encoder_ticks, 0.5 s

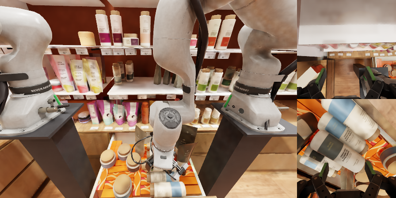R joints 99 60 1 -119 -81 168 -37, -108 -65 325, 20 3 -98, -62 77 -10, 86. L joints 27 -86 32 -157 15 97 39, 137 683 956, 49 -1 -87, 1 -100 2, 91. Camera -427 -3 851, 89 -3 -46, -2 -100 1
3178,2727,2060,698,1127,3954,1630,86,2351,1066,2416,262,2221,3152,2487,91

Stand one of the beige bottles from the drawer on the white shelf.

3099,2714,2087,690,1143,3982,1381,86,2351,1066,2416,262,2221,3152,2487,91
